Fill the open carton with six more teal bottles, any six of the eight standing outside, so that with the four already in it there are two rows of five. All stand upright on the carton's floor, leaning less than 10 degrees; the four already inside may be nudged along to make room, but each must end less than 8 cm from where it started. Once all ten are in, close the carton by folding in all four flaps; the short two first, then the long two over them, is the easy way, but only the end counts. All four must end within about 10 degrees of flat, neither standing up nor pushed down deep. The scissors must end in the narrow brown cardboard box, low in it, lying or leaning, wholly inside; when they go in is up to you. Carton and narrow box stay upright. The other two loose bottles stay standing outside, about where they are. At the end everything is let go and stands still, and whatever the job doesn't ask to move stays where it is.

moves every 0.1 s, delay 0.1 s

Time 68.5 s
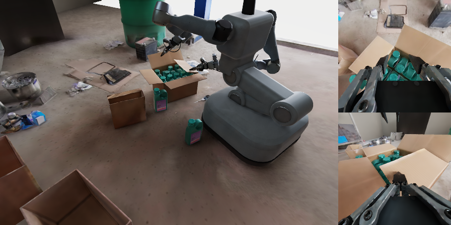C543 R545712615407534515516500599000e697673567 L486678623444577531549500587056e490576533

R497514499e499502510
R499505499e502501509
hold
hold
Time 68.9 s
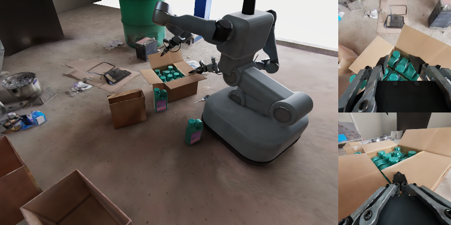C543 R545716615407534515516501599000e696674569 L486678623444577531549500587056e490576532

hold
hold
R505487499 L499500498505506498460
R510473498 L498500495509511496460
R521459497 L492502471510518497460
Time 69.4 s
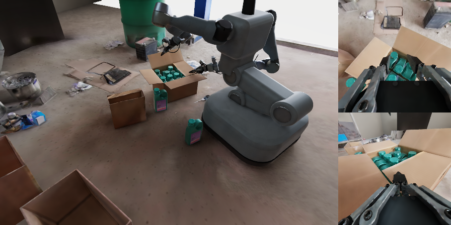C543 R547711614407535515516501599000e701672569 L485678623449576541556493583027e492580516

R531453496e537479501 L488501457511525499473
R541451494e545471499 L485506435507524502486
R546450492 L481503429505522506500
R538461493 L480503428505519507500
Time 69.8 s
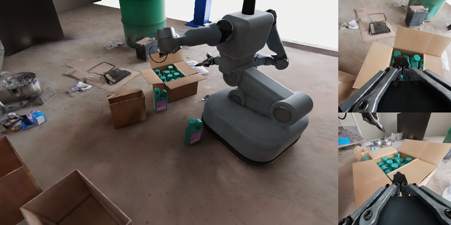C543 R562693612407534515516501599000e714663568 L480678603467567567584489553000e508597471

R528471496 L474500427506517508500e595544428
R515486499 L469511422506517509500e573508454
R505495500 L468521418505517509500e550494471
L471544424504514507500e524496487
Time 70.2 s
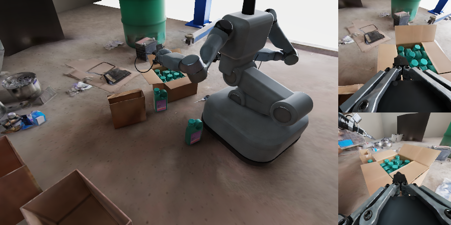C543 R569686611407534515516501599000e723655567 L474678579482554582597496524000e534613447

L472558437503509505500
L485571461501506501500
L488576476500502500500
L495569496
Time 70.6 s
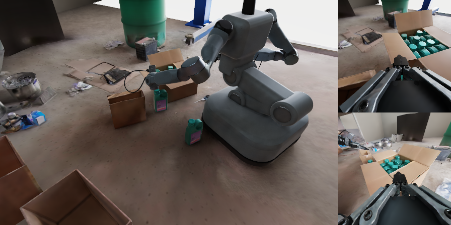C543 R569686611407534515516501599000e723655567 L467702563489549587599500513000e534616448

L494561508
L494540525
L493528532e492534520
L494502525e497516510
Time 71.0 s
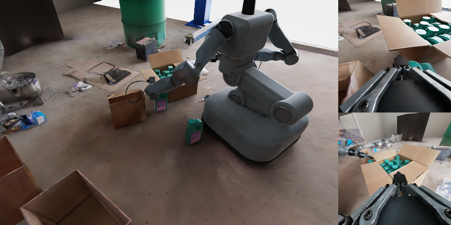C543 R569686611407534515516501599000e723655567 L465721571489550586599500513000e526623455

L496484513
L503464508
L510453507
L523452513
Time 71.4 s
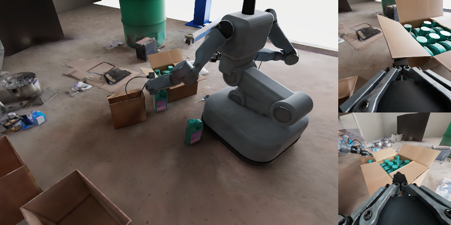C543 R569686611407534515516501599000e723655567 L466710575488551586599499514000e526621454

L531457516
L542467520
L546476522
L550491524e514506494
